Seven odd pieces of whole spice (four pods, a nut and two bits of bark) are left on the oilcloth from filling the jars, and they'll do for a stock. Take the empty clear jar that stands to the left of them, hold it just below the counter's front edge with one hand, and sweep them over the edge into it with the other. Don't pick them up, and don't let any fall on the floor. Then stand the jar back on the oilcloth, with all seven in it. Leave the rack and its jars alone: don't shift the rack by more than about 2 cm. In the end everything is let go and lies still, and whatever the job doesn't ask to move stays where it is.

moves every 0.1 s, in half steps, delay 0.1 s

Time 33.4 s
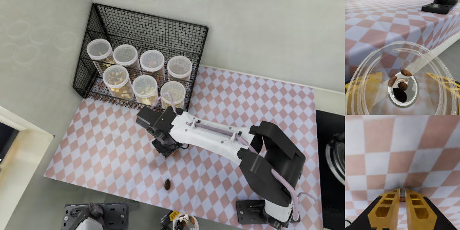C568 R503674289502600499580499560008 L517689228567547558566499425082

R526492450501534503500 L495502521504492501490
R519490447502538505500 L495502521504492501490
R514492441502540505500 L495500520503494499490
R513492439502540505500 L495500520503494499490
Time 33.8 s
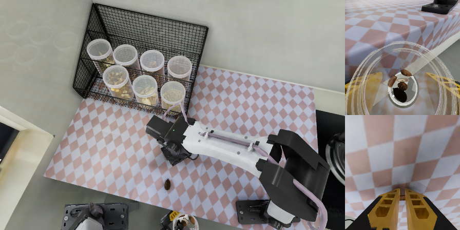C568 R510674281502600498588499548008 L517689228567547558566499425082

R511492438501540504500 L493502521504492501490
R507492439501538504500 L493502521504492501490
R505492438502538505500 L495502520504492501490
R502494435502536505500 L495500520504492499490
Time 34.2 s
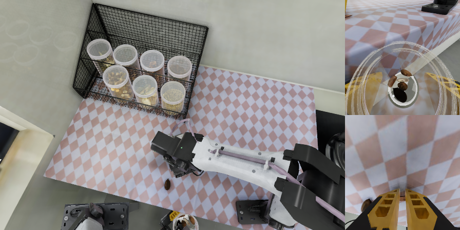C568 R514674271503600498595498532008 L517689228567547558566499425082

R502494435502536505500 L495500520504492499490
R499494436501536504500 L495500520503492499490
R498494434501534504500 L495500520503492499490
R496494433501534504500 L495500520504492499490
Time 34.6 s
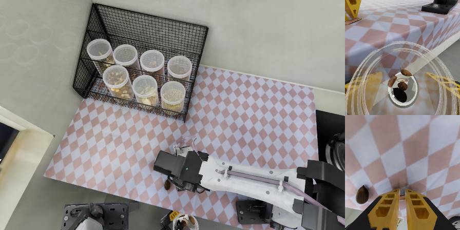C568 R517674260503600499598498518008 L517689228567547558566499425082

R494494432501534504500 L495502520504492499490
R492494432501536504500 L495500520503492499490
R488494432500536506500 L495500520504492499490
R493502453501528503500 L495502520504492499490
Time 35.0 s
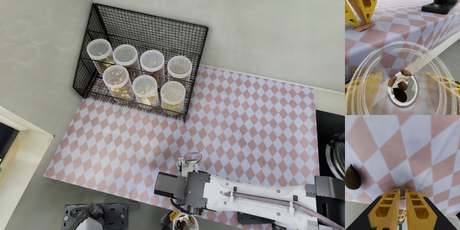C568 R518674249503600498600498506008 L517689228567547558566499425082

R496510475502520501500 L495500520503492499490
R497510490502514501500 L495500520503492499490
R498510493500506500500 L495502520504492499490
R498510493 L495502520504492499490
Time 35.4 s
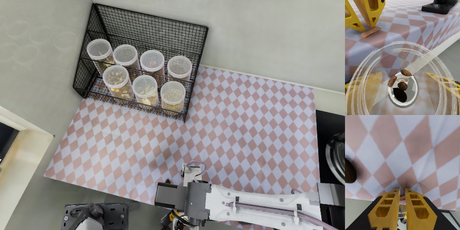C568 R518674246501600498600498496008 L517689228567547558566499425082

R498510493 L495502520504492499490
R498508493 L495502520504492501490
R498510493 L495502520504492499490
R498510493 L495500520503494499490
R498510493 L495500520503494499490
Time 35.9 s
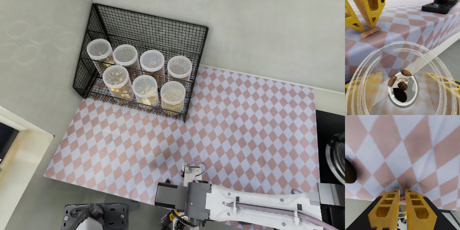C568 R518674246501600498600499496008 L517689228567547558566499425082

R498510493 L493502521504494501490
R485494478501506503500 L493502521506494502490
R473480463502510507500 L495502520505494504490
R479486446481508506500 L495502520505494504490
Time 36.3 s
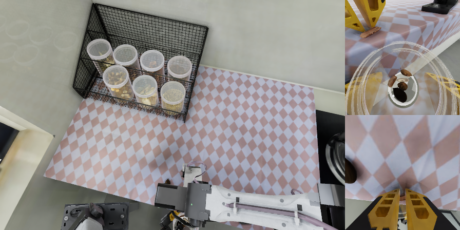C568 R518674245501600499600499495008 L517689228567547558566499425082

R485492440461506508500 L495502520504494501490
R478466454465504509500 L495502520504494501490
R476438470478504509500 L495502520504494501490
R450426529497492508500 L495502520505494504490
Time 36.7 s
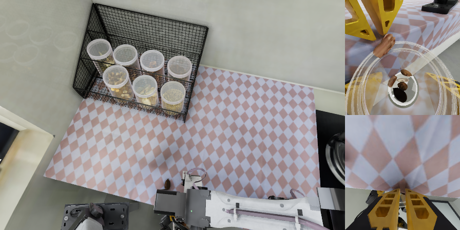C568 R518673237502599485600497494008 L517689228567547558566499425082

R414420582511480512500 L495502520505494504490
R398446621519468513500 L492498493501496498490
R405480638525458507500 L489492466498496493490
R411496645528452504500 L456492476497496490490
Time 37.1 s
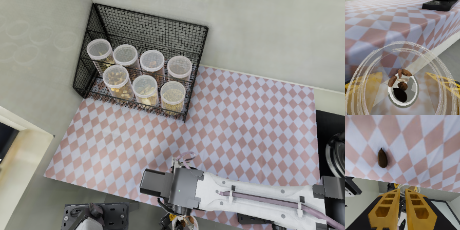C568 R508663248500599486600500499008 L515690228565548560566504425082

R411496649531450502500 L437490486493496485490
R442534592523462500500 L438490501489498483490
R473574535516474497500 L445488512487498483490
R495570502508484494500 L476488521488496485490
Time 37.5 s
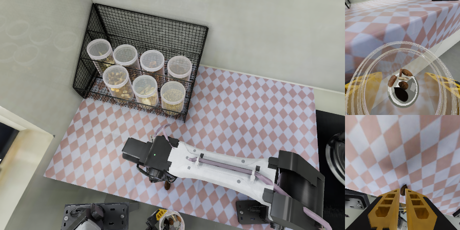C568 R497666267499600496598501517008 L503691230563547562567507426082

R505552498505492491500 L496492528493496489490
R500518475507496498500 L505492515496500494490
R498500453508500503500 L501494515
R505494432506508502500 L497492514508500503490
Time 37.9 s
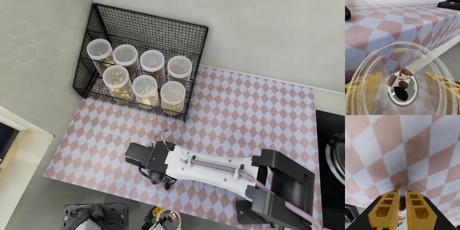C568 R498674265502600497598499522008 L503691231566547559568496427082

R504488427505518504500 L497492514508498503490
R499490430504532506500 L497492514506498500490
R497490431504540508500 L500490513
R498500453502534505500 L498492512
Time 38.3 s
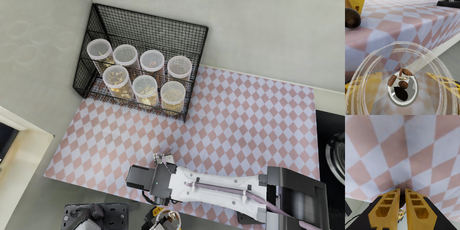C568 R501674253503600498599497516008 L503691231566547559568498426081

R499510474502524501500 L497492514
R497508490502514501500 L497492514
R496508492502508501500 L497492514
R496508492 L497492514
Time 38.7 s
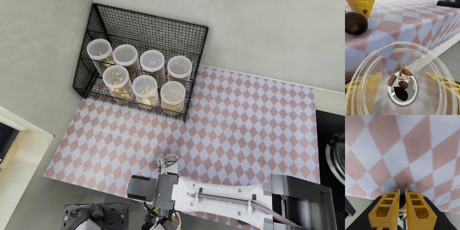C568 R502674250502600498600498505008 L503691231566547559567498426081

R496508492 L497492514
R496508492 L497492514
R496508492 L497492514
R496508492 L497492514
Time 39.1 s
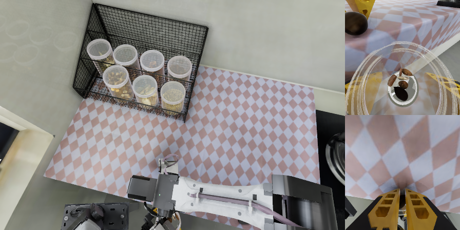C568 R502674250502600498600498504008 L503691231566547559567498426081

R496508492 L497492514
R488496509 L498488495501500496490
R481486525503500503500 L500484475500500494490
R477486522 L491484488500500494490
R474486519502500505500 L490484503497498490490
R482490479503504503500 L497488509496500492490
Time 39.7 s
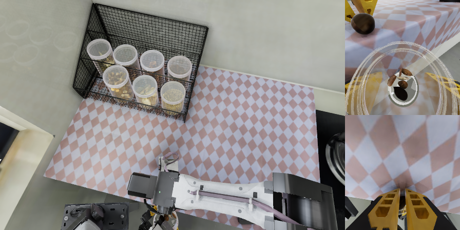C568 R501674251501600498600499504008 L500691232564547561568503427081

R490492445502512501500 L498492512
R480490431482512502500 L499492510
R473488427462508506500 L496492511506500502490
R470462451466508507500 L496492511506498502490
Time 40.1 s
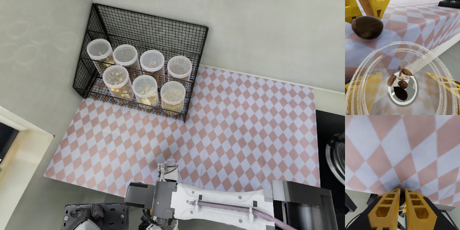C568 R501673244502600494600498502008 L500691232566547559567498426081

R472438471478506509500 L499492510
R479414516492506510500 L499492508
R490398552500506513500 L499492510
R522406569509512512500 L498482476501500496490
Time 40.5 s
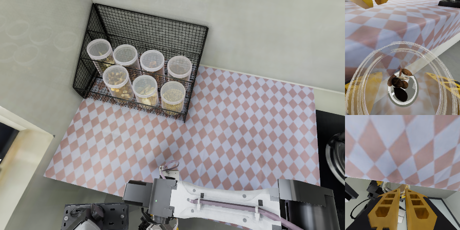C568 R503667241505598482600494499008 L500691232566547559567498426081

R552426569516514510500 L498474444496500492490
R577442565521518505500 L501430437489500483490
R594454565524524498500 L513394434477498475490
R589460565527522497500 L519364447471498473490
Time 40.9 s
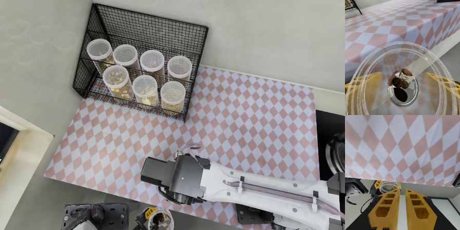C568 R513655251500599485599498489008 L496685230562546564567512427081

R584464562527522497500 L517356457474498476490
R552478546522514499500 L511356474479496482490
R524488530515506499500 L507358486482494485490
R505494517511502500500 L487404531486478486490
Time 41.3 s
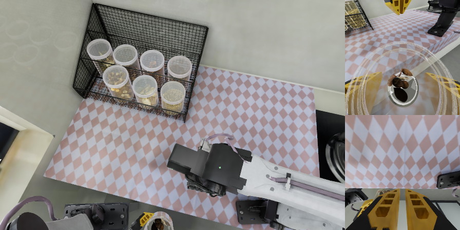C568 R525650258500600494598499479008 L495661228562546564570505429081

R500496511507502498500 L468448573489464490490
R499494510507502498500 L455482603494452494490
R498494512506502500500 L450496612496452494490
R499494510506500500500 L447502613495452496490
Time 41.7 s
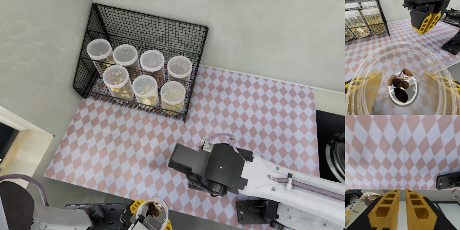C568 R526651259501600495598498479008 L490652242548545575584502445081

R499494510506500500500 L450500612495452496490
R499494510506502500500 L454498611498454499490
R499494510506500500500 L452496612502458505490
R499494510506500500500 L449496616505462515490
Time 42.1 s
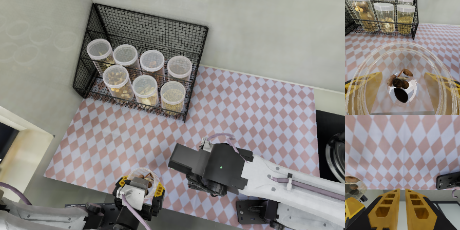C568 R526651259501600495598498479008 L481653263522547586597491479081

R499494510506500500500 L447496615505466523490
R499494510506502500500 L451494614503468529490
R499494510506502500500 L461496611496472530490
R497494509506500500500 L472532568489488530490
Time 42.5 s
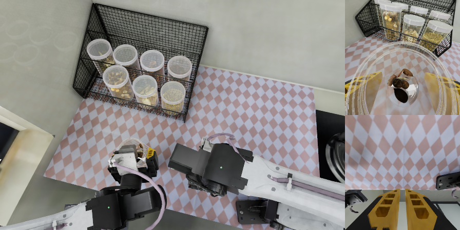C568 R526651259501600496598498479008 L472650284495542590598487512081

R497494508 L485564531486500529490
R497494508 L501558504488510517490
R495494507 L501544496490510511490
R495494507 L508526496495508502490
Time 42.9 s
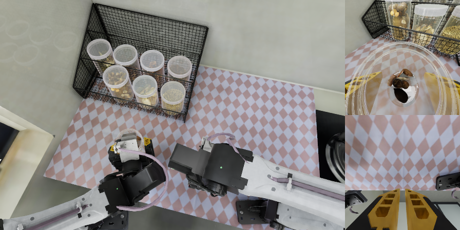C568 R526651259501600496598498479008 L467658291483544588598500519081

R495494507 L511524498496506499490
R495494507 L510518495496506499490
R495494507 L507518492494506500490
R496494505 L507520492494508500490
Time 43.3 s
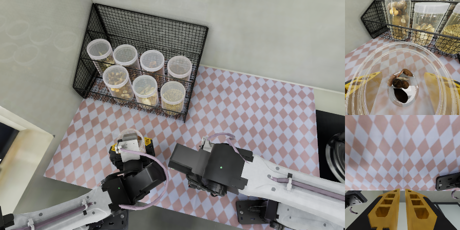C568 R526651259501600497598498479008 L468659292482543589598500520081

R494494504 L507520492494508500490
R495494502 L508520490492508499490
R495494502 L508520490491508501490
R495494502 L508520490491508501490
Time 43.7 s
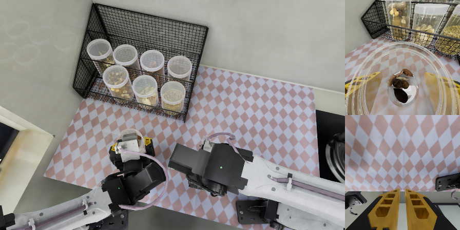C568 R526651260502600498598498479008 L468659292482542589598499520081

R493494502 L508520490491508501490
R494494500 L508520490491508501490
R496494501 L508520490491508501490
R495494502 L508520490491508501490
R493494502 L508520490491508501490
R494494500 L508520490491508501490
R493494502 L508520490491508501490
R493494502 L508520490491508501490
R493494502 L508520490491508501490
R494494500 L508520490491508501490
R493494502 L508520490491508501490
R495494502 L508520490491508501490
R494494500 L508520490491508501490
R494494500 L508520490491508501490
R493494502 L508520490491508501490
R495494502 L508520490491508501490
R495494502 L508520490491508501490
R493494502 L508520490491508501490
R494494500 L515500495492510497514
R494494500 L522480497493510495514
R493494502 L523478500494510494510
R493494502 L532476505500510489500
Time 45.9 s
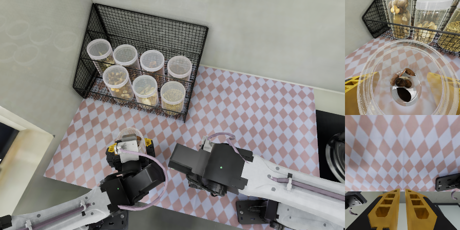C568 R526651260502600498598498479008 L467659291481544588598503520093

R493494502 L544466503500510487500
R493494502 L554454498500510487500
R494494500 L552424491501508485500
R496494501 L545404486504506482500
